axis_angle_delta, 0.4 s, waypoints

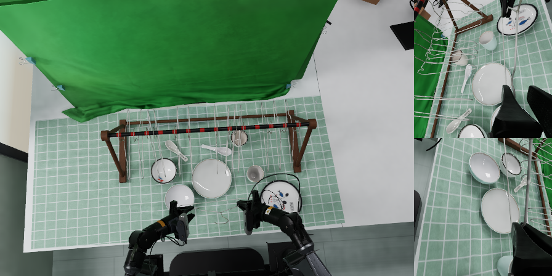R 226 -91 216, 35 64 -68, 88 2 48, 2. L 208 99 239, 38 -71 -59, -87 -5 -49, 25. Camera 165 41 1524, 24 -2 -97, -7 -100 0

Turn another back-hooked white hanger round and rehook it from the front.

right position: -0.1 -1.3 0.4; rotation: -0.10 0.23 -0.97 4.0; gripper: 0.0
left position: 4.5 5.1 0.5; rotation: 0.06 0.38 0.92 28.5; gripper: 2.5
